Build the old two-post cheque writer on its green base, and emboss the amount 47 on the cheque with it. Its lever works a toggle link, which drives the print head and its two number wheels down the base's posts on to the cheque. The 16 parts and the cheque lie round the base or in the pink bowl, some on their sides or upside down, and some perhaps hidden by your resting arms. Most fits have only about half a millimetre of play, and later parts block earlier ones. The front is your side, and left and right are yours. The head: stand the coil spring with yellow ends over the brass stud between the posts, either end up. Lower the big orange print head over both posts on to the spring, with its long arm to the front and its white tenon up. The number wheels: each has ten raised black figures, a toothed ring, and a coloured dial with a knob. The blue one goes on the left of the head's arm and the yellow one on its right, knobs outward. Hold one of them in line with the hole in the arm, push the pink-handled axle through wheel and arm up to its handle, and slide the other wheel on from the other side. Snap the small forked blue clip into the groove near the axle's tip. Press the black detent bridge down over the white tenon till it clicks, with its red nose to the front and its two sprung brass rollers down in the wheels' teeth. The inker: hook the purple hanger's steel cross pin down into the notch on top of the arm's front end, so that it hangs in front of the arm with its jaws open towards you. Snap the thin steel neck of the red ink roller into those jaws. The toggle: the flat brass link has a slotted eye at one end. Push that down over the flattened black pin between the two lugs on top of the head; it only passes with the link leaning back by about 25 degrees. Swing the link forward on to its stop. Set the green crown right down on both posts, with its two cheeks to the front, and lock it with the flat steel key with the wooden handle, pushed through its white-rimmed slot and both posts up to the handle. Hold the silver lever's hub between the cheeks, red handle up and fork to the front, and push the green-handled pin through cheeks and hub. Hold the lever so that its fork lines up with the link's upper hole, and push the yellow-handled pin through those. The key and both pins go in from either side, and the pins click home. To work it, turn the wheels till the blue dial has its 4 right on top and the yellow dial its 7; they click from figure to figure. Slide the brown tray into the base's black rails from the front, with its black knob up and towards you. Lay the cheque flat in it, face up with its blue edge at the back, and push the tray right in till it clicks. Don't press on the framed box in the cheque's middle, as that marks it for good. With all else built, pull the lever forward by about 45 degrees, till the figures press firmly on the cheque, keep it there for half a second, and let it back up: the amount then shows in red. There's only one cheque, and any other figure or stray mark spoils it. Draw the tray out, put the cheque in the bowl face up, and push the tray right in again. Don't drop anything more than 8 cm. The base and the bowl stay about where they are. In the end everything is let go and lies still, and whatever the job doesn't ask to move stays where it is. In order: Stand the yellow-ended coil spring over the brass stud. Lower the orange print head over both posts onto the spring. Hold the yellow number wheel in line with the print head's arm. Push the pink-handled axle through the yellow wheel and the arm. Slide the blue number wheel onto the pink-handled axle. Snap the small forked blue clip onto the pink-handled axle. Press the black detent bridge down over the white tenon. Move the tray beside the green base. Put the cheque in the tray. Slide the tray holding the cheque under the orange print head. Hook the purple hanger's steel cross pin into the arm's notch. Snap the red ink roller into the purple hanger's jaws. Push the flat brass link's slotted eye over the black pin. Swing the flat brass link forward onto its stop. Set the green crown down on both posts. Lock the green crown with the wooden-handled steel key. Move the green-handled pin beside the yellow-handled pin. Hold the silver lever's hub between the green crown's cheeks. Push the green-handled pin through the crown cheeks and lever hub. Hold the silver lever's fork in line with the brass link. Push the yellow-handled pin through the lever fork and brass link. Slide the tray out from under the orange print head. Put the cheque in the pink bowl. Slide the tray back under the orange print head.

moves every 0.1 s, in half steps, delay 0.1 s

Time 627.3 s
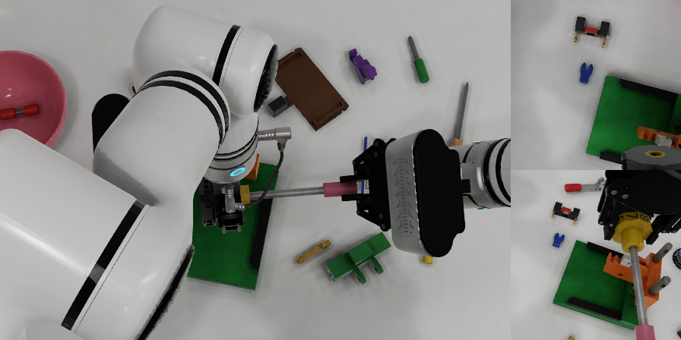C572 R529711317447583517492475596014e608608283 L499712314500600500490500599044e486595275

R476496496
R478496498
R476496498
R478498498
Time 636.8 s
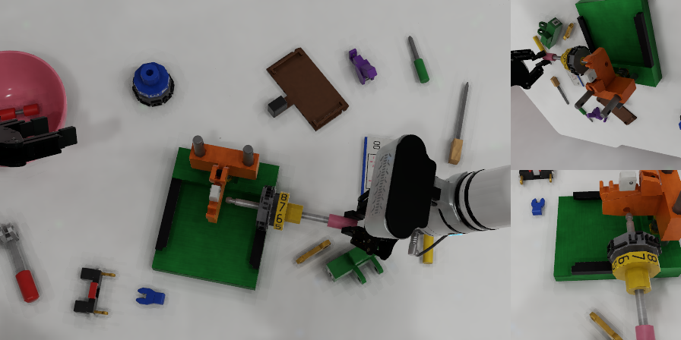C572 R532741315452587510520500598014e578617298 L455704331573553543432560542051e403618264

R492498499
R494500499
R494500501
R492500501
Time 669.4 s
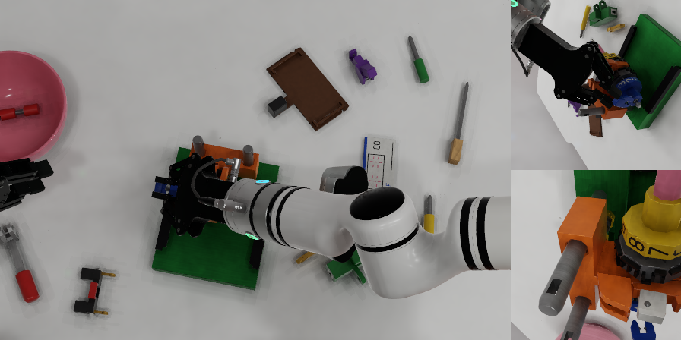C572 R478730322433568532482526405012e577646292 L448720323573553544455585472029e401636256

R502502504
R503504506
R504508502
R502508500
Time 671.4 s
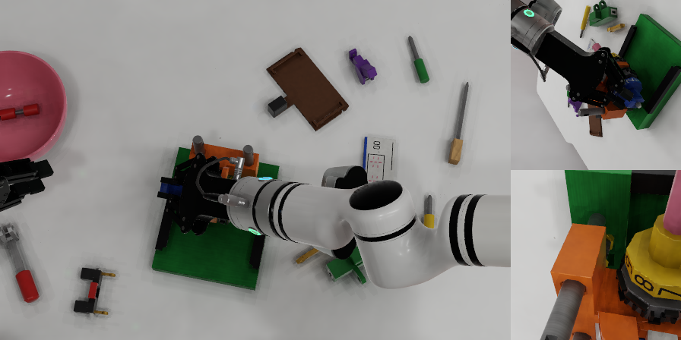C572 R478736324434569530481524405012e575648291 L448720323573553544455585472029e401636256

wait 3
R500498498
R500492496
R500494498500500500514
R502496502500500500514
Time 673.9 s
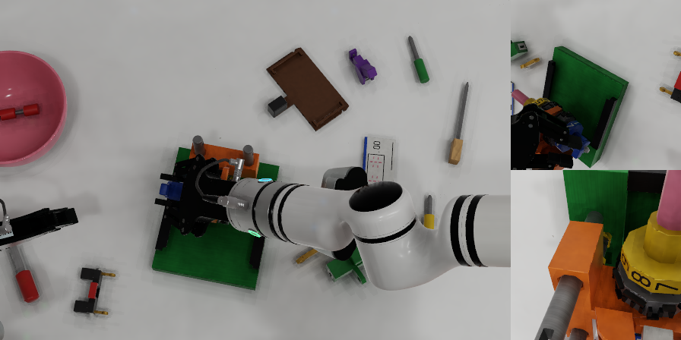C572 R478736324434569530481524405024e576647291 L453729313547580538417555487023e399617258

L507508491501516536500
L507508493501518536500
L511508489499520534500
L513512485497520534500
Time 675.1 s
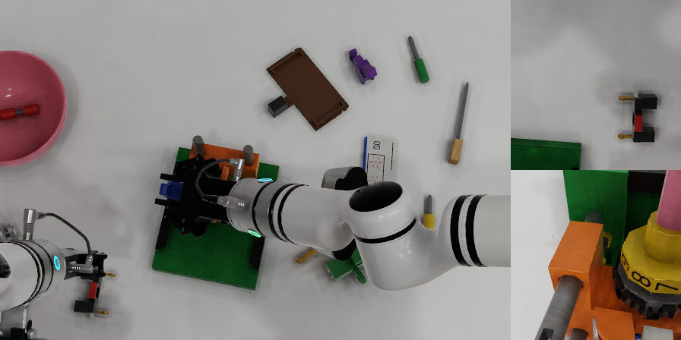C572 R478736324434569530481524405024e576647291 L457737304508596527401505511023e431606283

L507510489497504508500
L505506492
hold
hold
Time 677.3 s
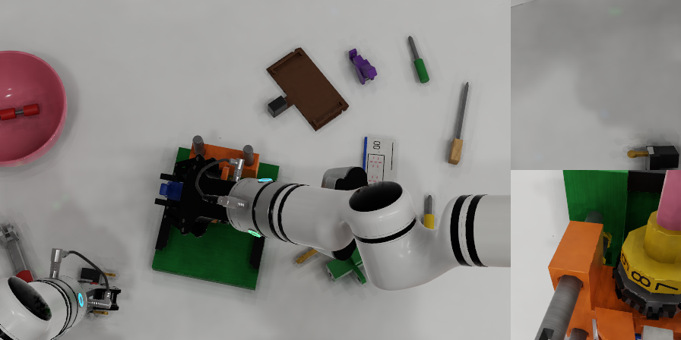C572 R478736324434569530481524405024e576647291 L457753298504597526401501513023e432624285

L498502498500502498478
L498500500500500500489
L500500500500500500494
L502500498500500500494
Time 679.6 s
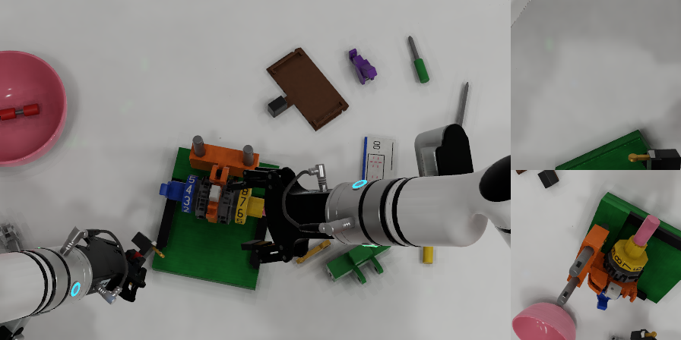C572 R501710309436575517521538410058e592611294 L472734303532591528430502572008e422610280

R457484470506484497500 L502500500520560518494
R481494484502492498500 L500500498522564520494
L500500500532588527494
L502500500535598529494
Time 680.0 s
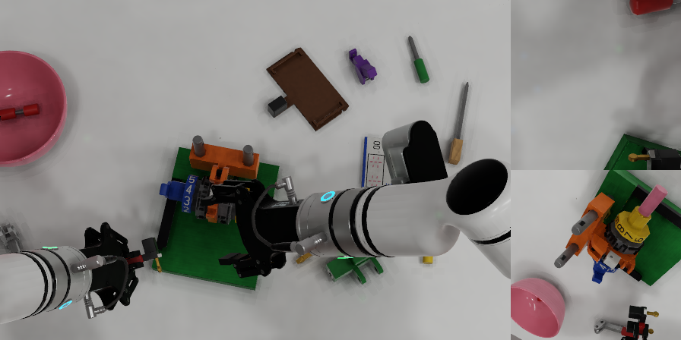C572 R496707305437576514529541414058e585606295 L472734302532591528481477595008e428608283

L502500500535598531494
L502498500535598531494e563488518
L504498500533598529494
L504500498533600529494
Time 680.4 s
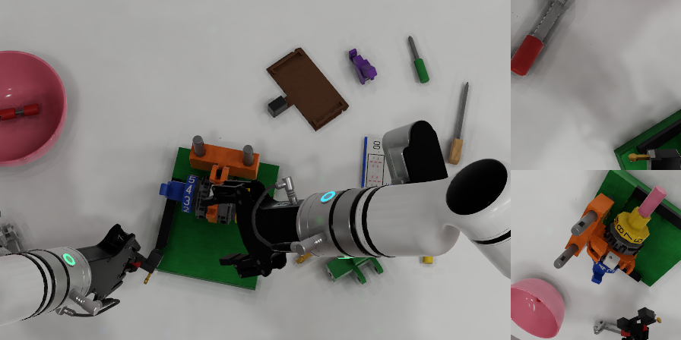C572 R496707305437576514530541414058e585606295 L472734303531591528555458573008e437606286

L502500500535598529494
L518488504525566508494
L533478507511534485494
L537468516510522477494
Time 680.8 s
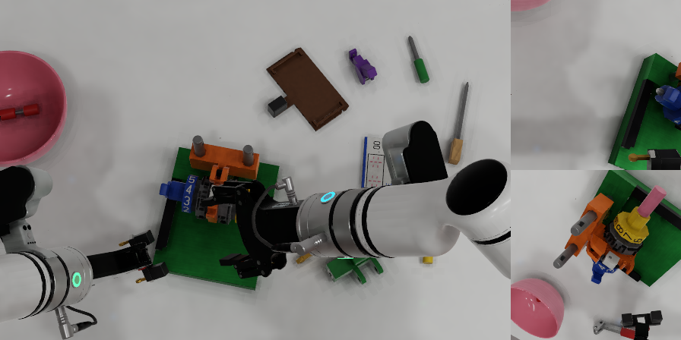C572 R496707305437576514530541414058e585606295 L475733303538588528588456520008e444606287

L533468515510522479494
L521478510507514487494
L517482510505508492494
L521480508503506494494e506494501
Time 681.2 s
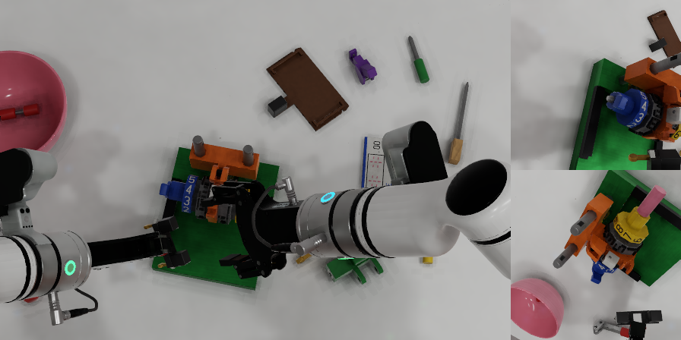C572 R496707305437576514530540414058e585606295 L481727306552581527583445507008e435606285

L523480510505506494494
L517484510505506494494
L514488505502504496494
L514488505502502496494
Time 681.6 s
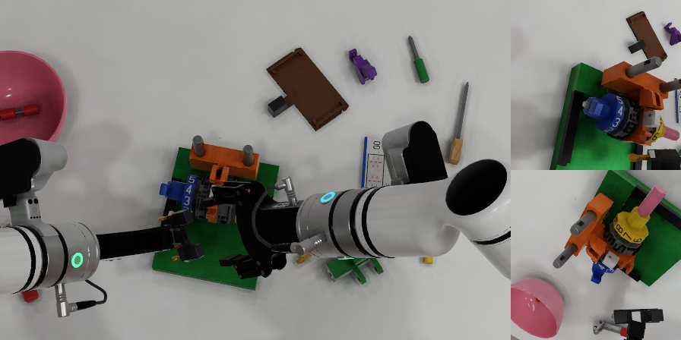C572 R496707305437576514530540414058e585606295 L485724307556579526581442502008e436605285

L514488505502502496494
L512490503502504496494
L512490505
L508490505502502498494
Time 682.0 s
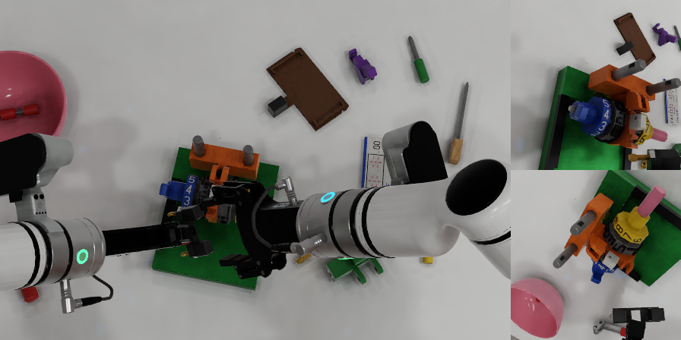C572 R496707305437576514530540414058e585606295 L488722308558577526580440500008e436604285

L504494502
hold
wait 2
R495522510
R491540515500500502500
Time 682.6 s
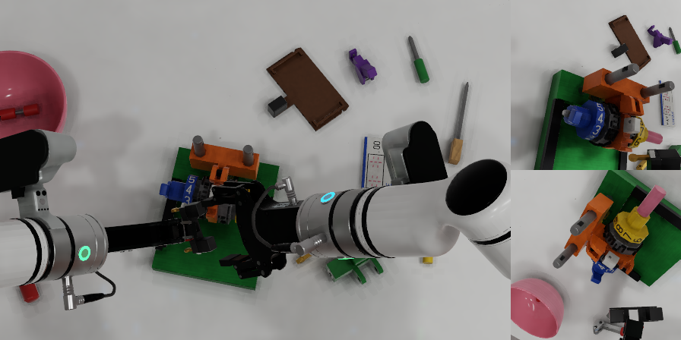C572 R495708305437576514530540413058e585607295 L488721308558577526580440499008e436604285

R493544513
R493526505
R490518503
R487518505
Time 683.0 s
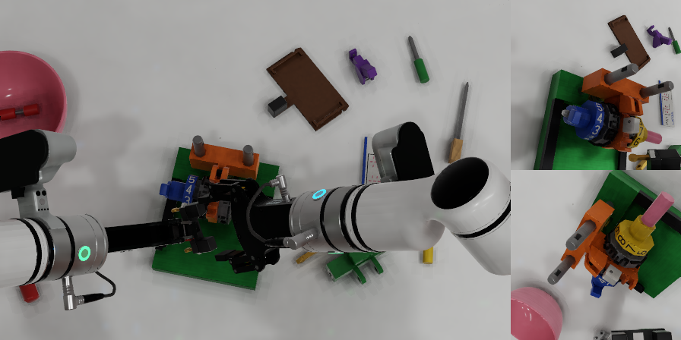C572 R494714308436576514529540413058e584613297 L489721308559577526580440499008e436604285

R489518505
R491516505500498502500
R492514503
R494508501
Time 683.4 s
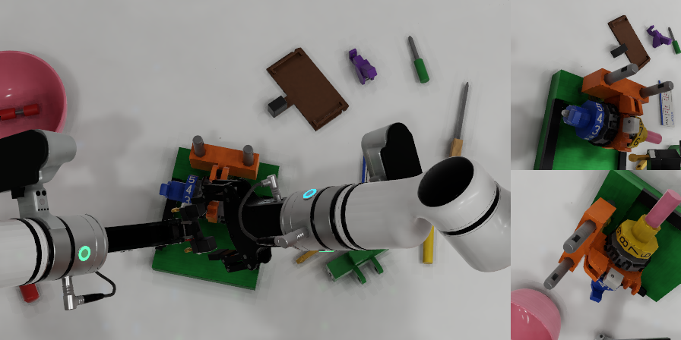C572 R492718309436576513529540413058e582617297 L489721308559577526580440499008e436604285

R492508501
R492510503
R492510503
R494504501502500500460
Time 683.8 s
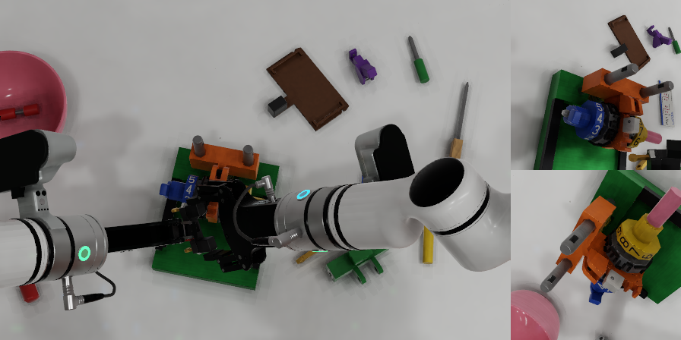C572 R491720309436575513529540413058e581619298 L489721308559577526580440499008e436604285

R498500502502500500460
R500500500500500500460
R500500500500500500460
R500500500500500500460
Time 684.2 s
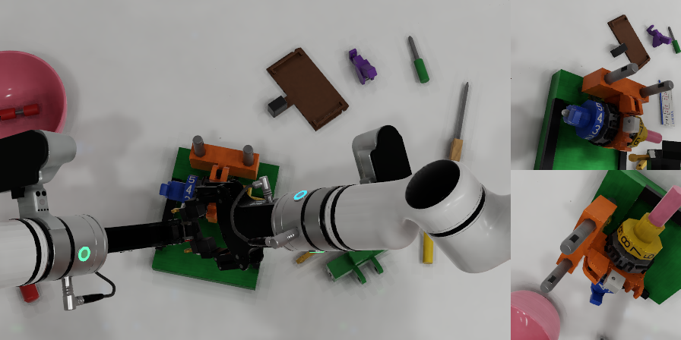C572 R490720309436575514529540413053e581620298 L488721308559577526580440498008e436604285

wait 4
L500500502500500500514
L500500502500500500509
L500500500500500500505
hold
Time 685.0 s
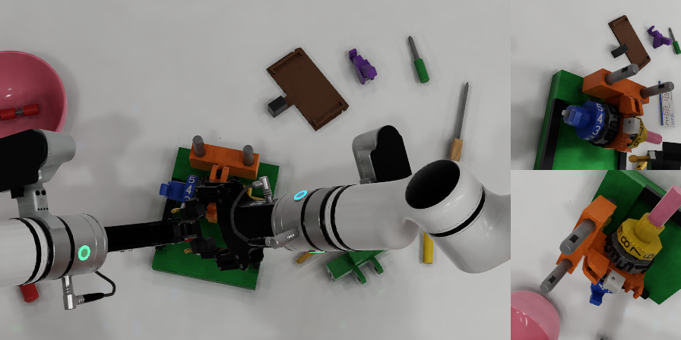C572 R490720309436575514529540413053e581620298 L488721308559577526580439499016e436604285

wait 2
L494492497
L488484495
L475468492
L467456487
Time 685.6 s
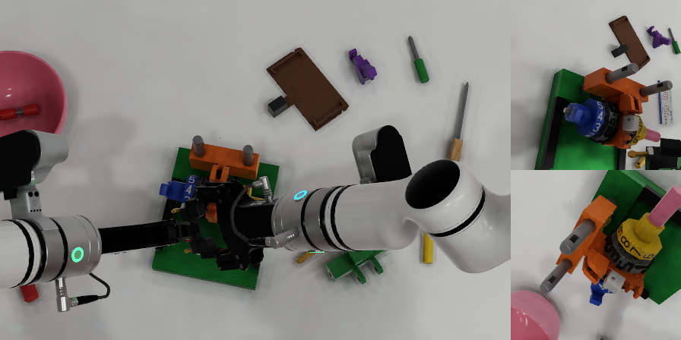C572 R490720309436575514529540413053e581620298 L487719307559577526579439499015e435602284

L478472494
L494490501
hold
hold
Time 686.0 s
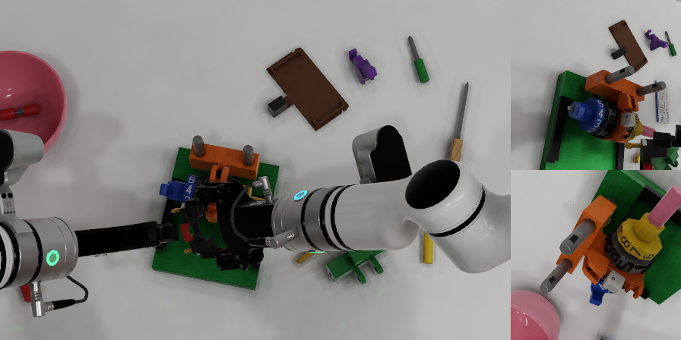C572 R490720309436575514529540413053e581620298 L483715306559577526580439499015e432598282

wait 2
L488500475513506495500
L475502447523512492500
L474508457511502495500
L482504474515502493500
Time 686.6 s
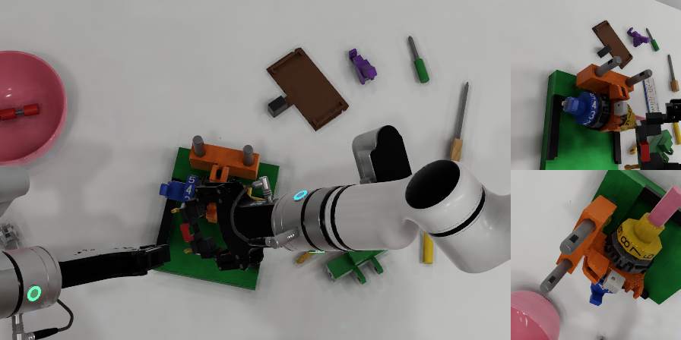C572 R490720309436575514529540413053e581620298 L481714300562572530577438488015e425602280

L488498477527510491500
L483506466525508490500
L483504468527508493500
L485504466521506494500
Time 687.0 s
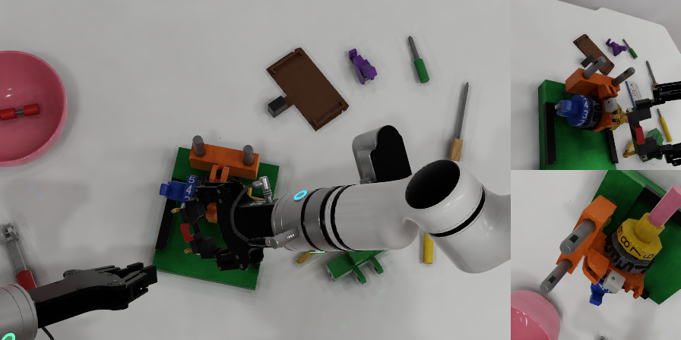C572 R490720309436575514529540413053e581620298 L478714295569562538572438470015e416611276

L487506471511502495500
L490504477506502497500
L492504481506502499500
L494504483506502499500
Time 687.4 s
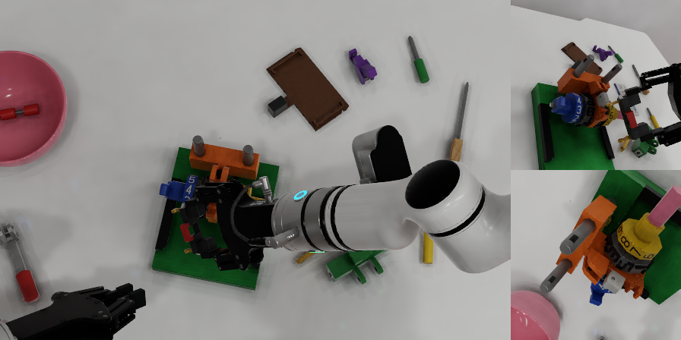C572 R490720309436575514529540413053e581620298 L476714290572556542570439463015e410618272

L494504483504502498500
L493502485504502498500
L493502485506502499500
L495502487
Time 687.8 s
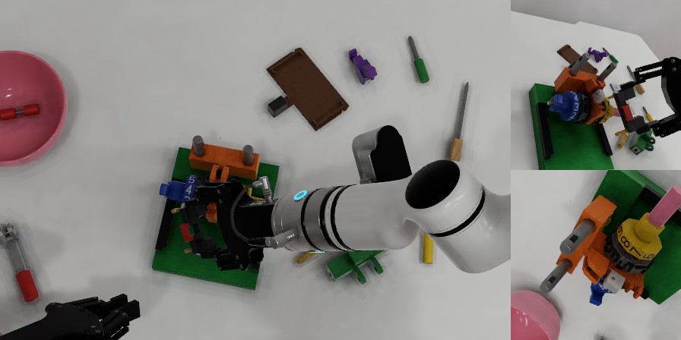C572 R490720309436575514529540413053e581620298 L474714287573553543568440459015e408620270

L497504494
hold
hold
hold
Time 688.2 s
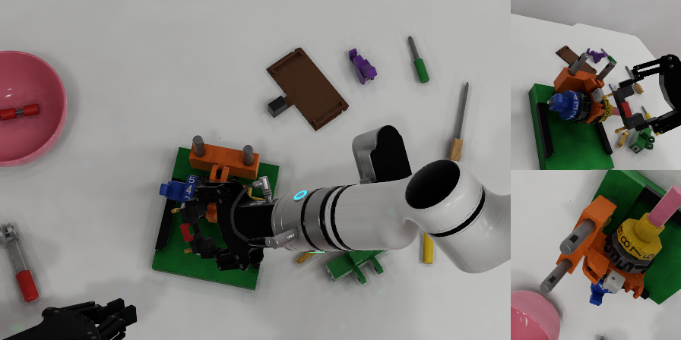C572 R490720309436575514529540413053e580619298 L474715286573553543568440458015e407622269

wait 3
R494498499502496502490e496500502
R479496492502488500490e480494504
R462496482504476498490e455484508
R449492471504470498490e433474510
R449498461509458491490e415466506
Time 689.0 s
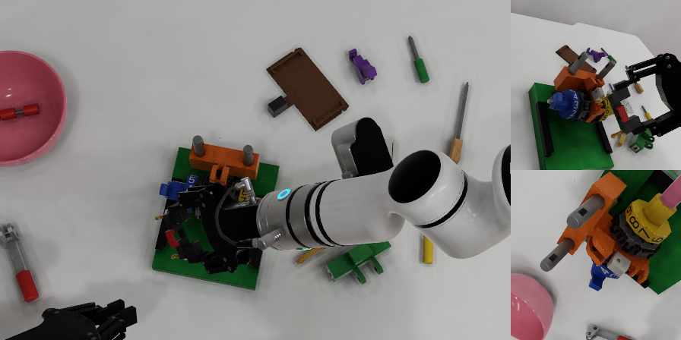C572 R485720307435575508538541417053e574617298 L474715286573553543568440458015e407622269

R458504458512448483490e396456498
R474510461512444475490e387454487
R496514474513448465490e384454473
R520516496522448456490e385454459
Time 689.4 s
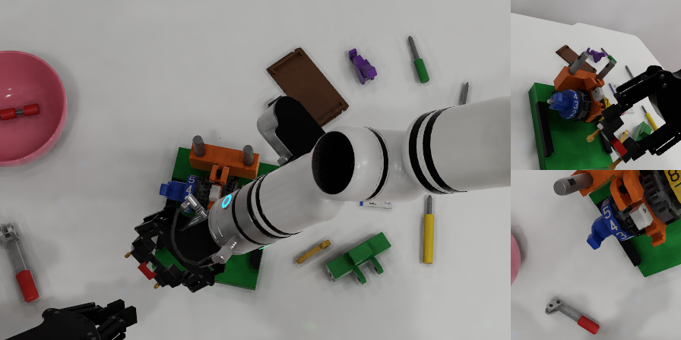C572 R479722299447584492569538439053e554609297 L474715286573553543568440458015e407622269

R538506526529452451490e388456447
R547490553535460449490e397460438
R545472573539470451490e410466433
R536454582540478456490e426476435
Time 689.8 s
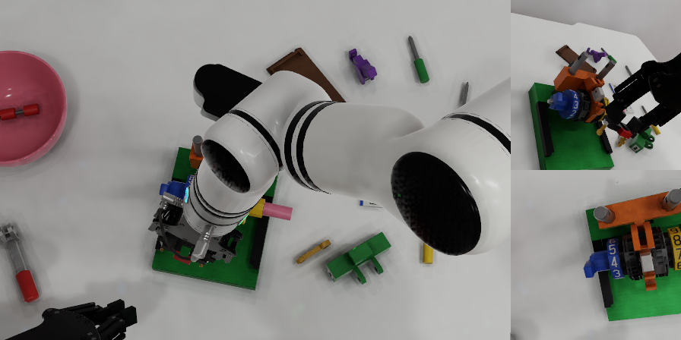C572 R488722307482598500593517469053e533601287 L474715286573553543568440458015e407622269

R527444579538484463490e441482442
R516448564531488473490e458488454
R508466539519494486490e477494472
R503486514509498495490e491498487
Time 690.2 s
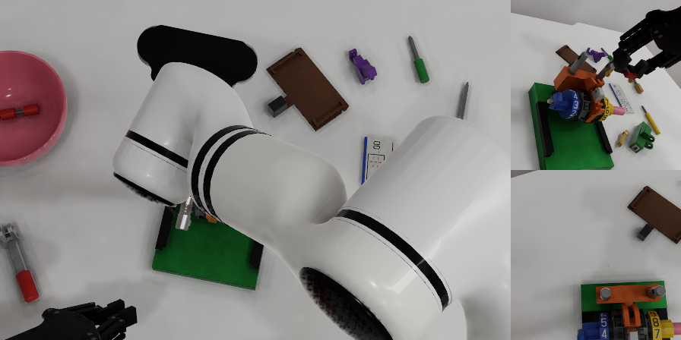C572 R493712321504597523598501480053e522597277 L474715286573553543568440458015e407622269

hold
hold
hold
hold
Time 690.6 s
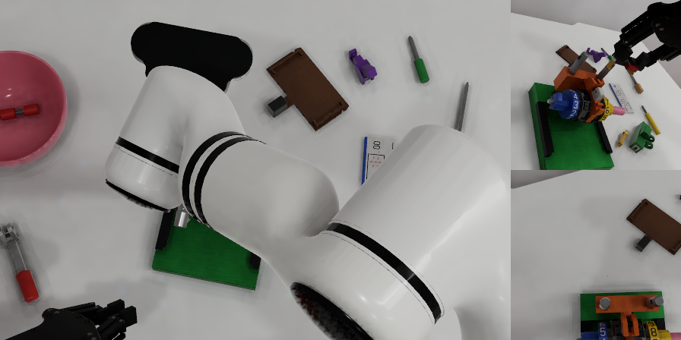C572 R494711322505597525598500481053e521597275 L474715286573553543568440458015e407622269

R498522500
R500540500
R502546498
R502536500
R500522500
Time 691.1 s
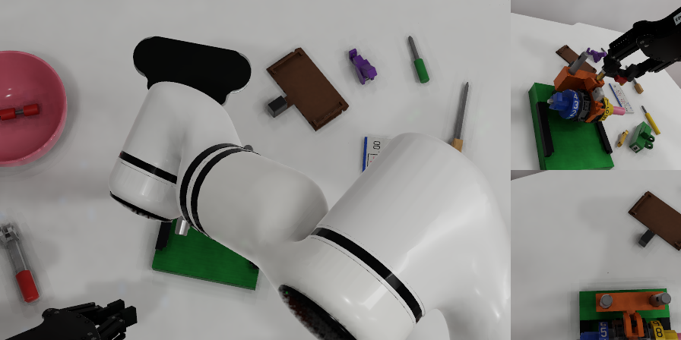C572 R493718322505597525598500481053e519602276 L474715286573553543568440458015e407622269

R502518502
R500516504
R502518502
R502516500
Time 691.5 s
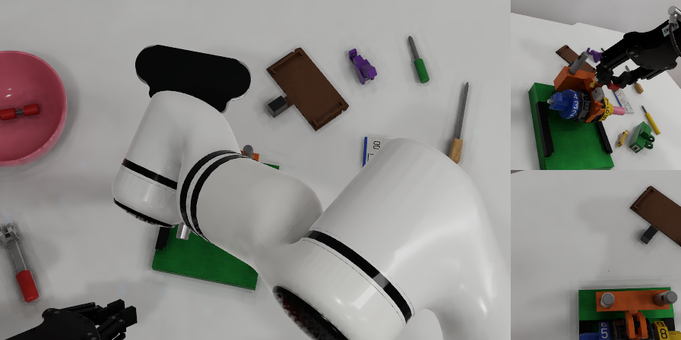C572 R493721322505597525598499481053e519605276 L474715286573553543568440458015e407622269

R502516502
R500516502
R500512502
R502506500
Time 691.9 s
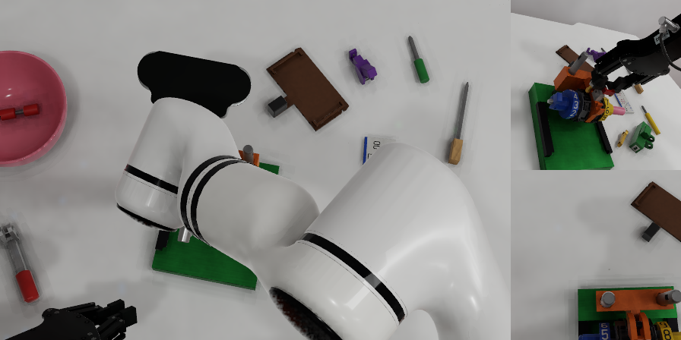C572 R493724322505597525598499481053e518607276 L474715286573553543568440458015e407622269

hold
hold
hold
hold
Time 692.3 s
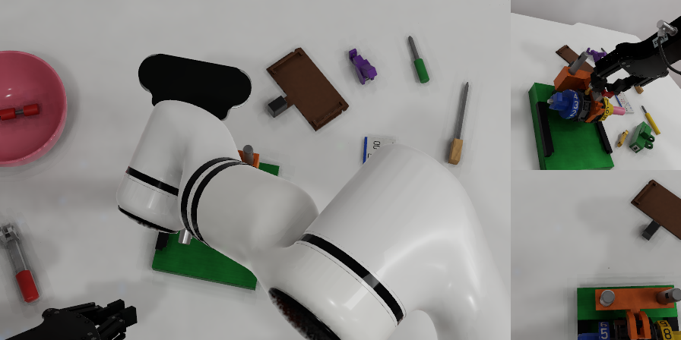C572 R493725322505597525598500481053e519608277 L474715286573553543568440458015e407622269

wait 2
R500500504498500500490
R498500504494500501490
R498504500
R500508500
R500508498
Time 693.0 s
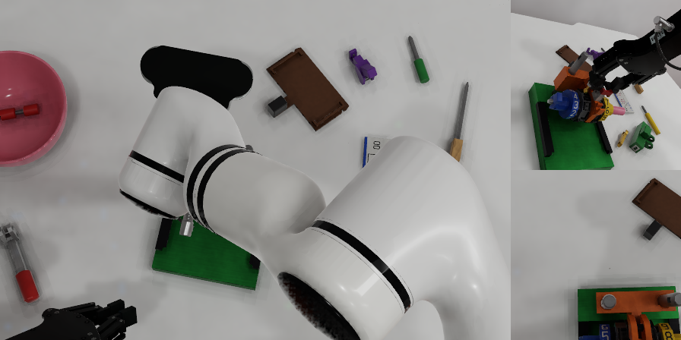C572 R493725323505597523598500481053e520609278 L474715286573553543568440458015e407622269

R500510496
R500512498
R500514498
R500514498
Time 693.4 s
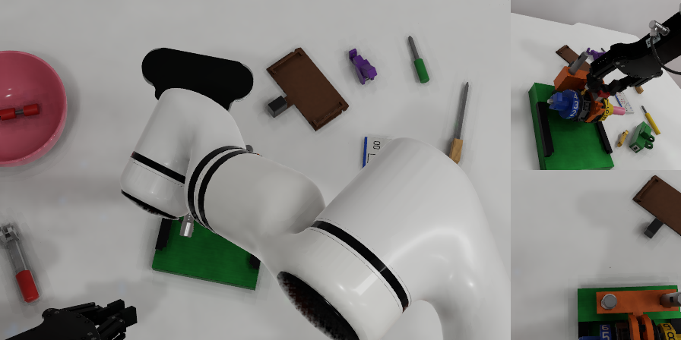C572 R493727323505597523598500481053e520610278 L474715286573553543568440458015e407622269

R500512498
R500512500
R500514498
R500512498
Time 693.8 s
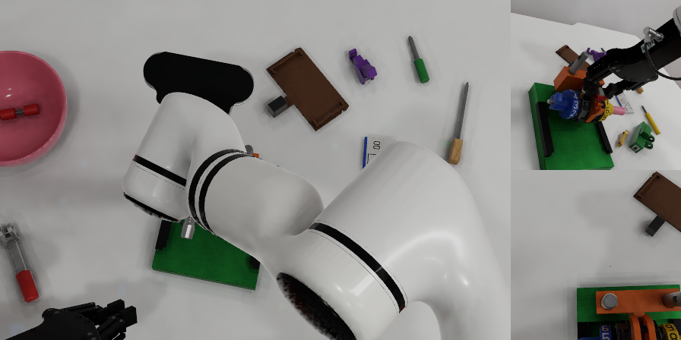C572 R493729323505597523598500481053e520612279 L474715286573553543568440458015e407622269

R500510500
R500508498
R500506498
hold
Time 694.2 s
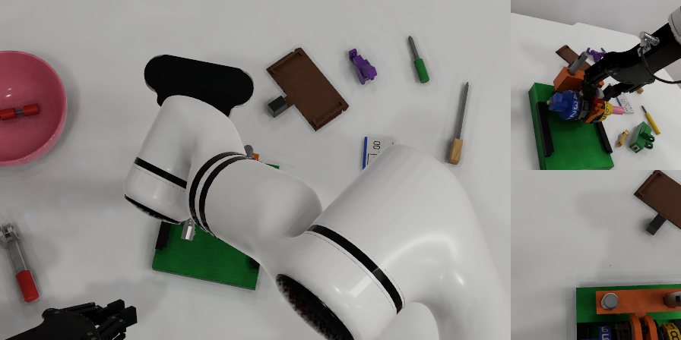C572 R493730323505597523598500481053e520614279 L474715286573553543568440458015e407622269

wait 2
R500500498
R500496498
R500496500500500500514
R498498500500500500509
R498500498500500500507
hold
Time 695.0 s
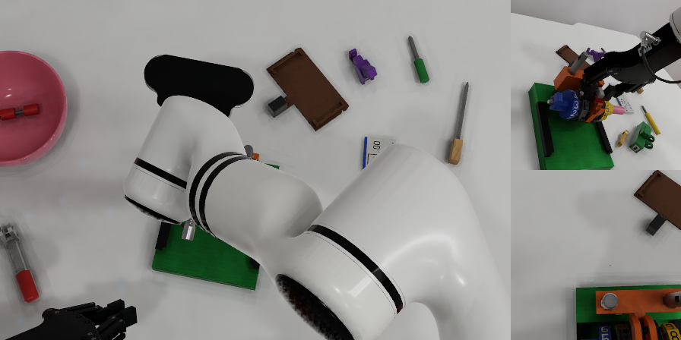C572 R494730323505597523598500481060e519613279 L474715286573553543568440458015e407622269

hold
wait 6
R505476494
R507452491
R529452507506492503474
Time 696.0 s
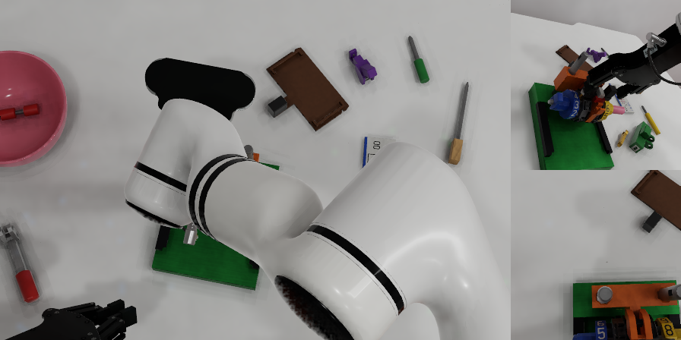C572 R494728321505597522598499481060e520610278 L474715286573553543568440458015e407622269

R555468517508486505474
R562474520508486505483
R558478526509486507500
R562486524511482507500
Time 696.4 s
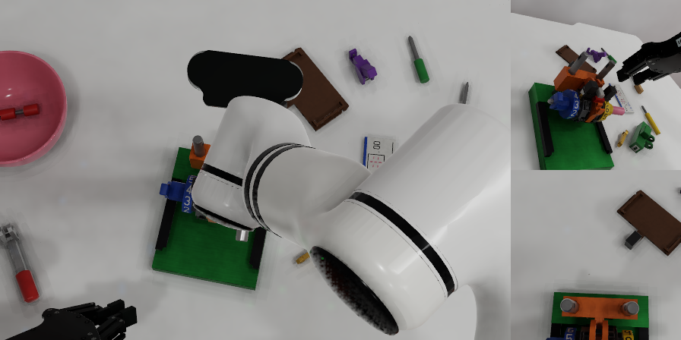C572 R505722323500596527599502490036e524598279 L474715286573553543568440458015e407622269

R560488522512482505500
R556500521514476505500
R554510527519470508500
R550524521520470506500
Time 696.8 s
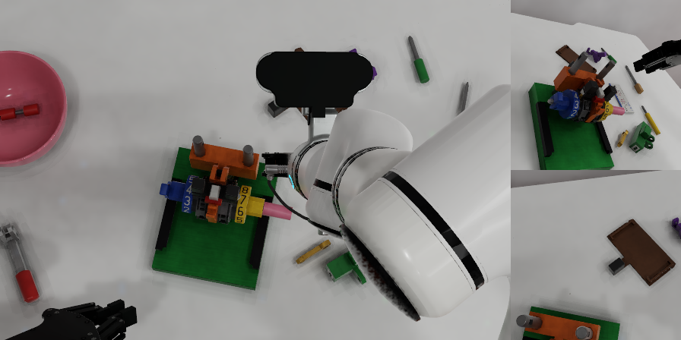C572 R518721329491593536600507506036e526595280 L474715286573553543568440458015e407622269

R541534516518470504500
R539538516518470506500
R541540514520470506500
R539544512520472506500
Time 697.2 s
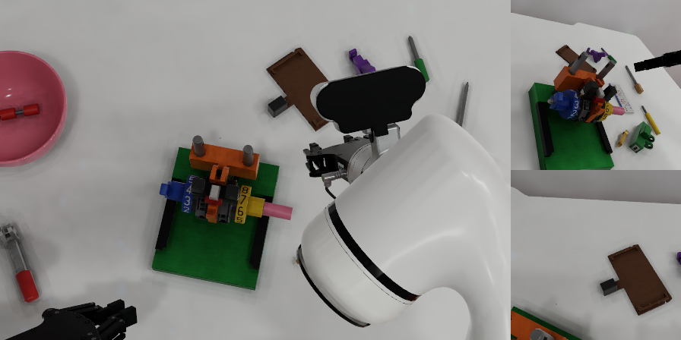C572 R527726334478586547595508530036e523609281 L474715286573553543568440458015e407622269

R533548511518472506500
R515560511518472504500e564586540
R499566508518476504500e567576531
R500544504510490505500
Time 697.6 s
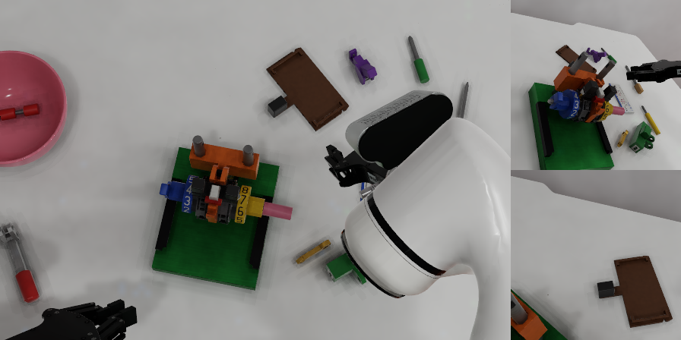C572 R531736338465577553586503552036e531627287 L474715286573553543568440458015e407622269

R496532502506496503500
R484530504506494501500
R482530500504494500500e529518511
R488524499504496500500e535508515
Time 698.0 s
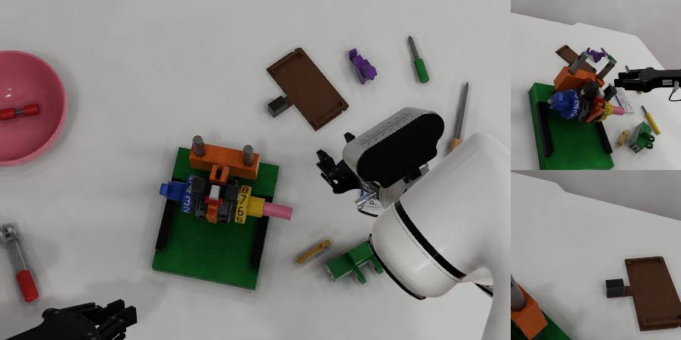C572 R528743338460574555582502557036e536636289 L474715286573553543568440458015e407622269

R495516506504500500500
R498514504502498500500
R492514499e521508508
R494516499502498500500e525506508
